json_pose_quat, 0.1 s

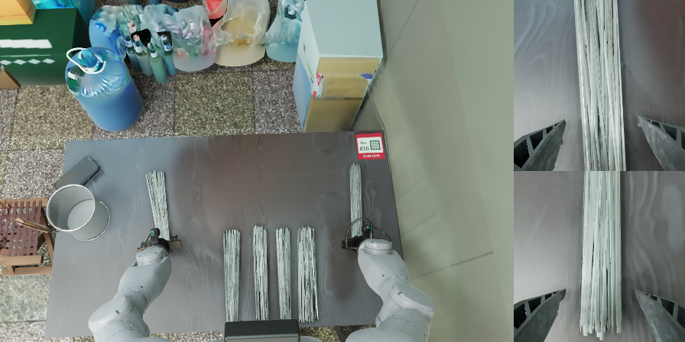R 358 -353 21, 37 -3 -93, -8 -100 0, 64. L 384 316 23, 49 8 -87, 16 -99 0, 65. Camera 65 9 1571, 34 -1 -94, -4 -100 0
{"right": {"position": [0.358, -0.353, 0.021], "rotation": [0.007, 0.981, -0.042, 0.189], "gripper": 0.064}, "left": {"position": [0.384, 0.316, 0.023], "rotation": [0.019, -0.963, -0.080, -0.257], "gripper": 0.065}}

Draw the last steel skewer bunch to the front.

{"right": {"position": [0.359, -0.353, 0.019], "rotation": [0.009, 0.981, -0.041, 0.190], "gripper": 0.063}, "left": {"position": [0.385, 0.316, 0.021], "rotation": [0.020, -0.963, -0.079, -0.258], "gripper": 0.066}}
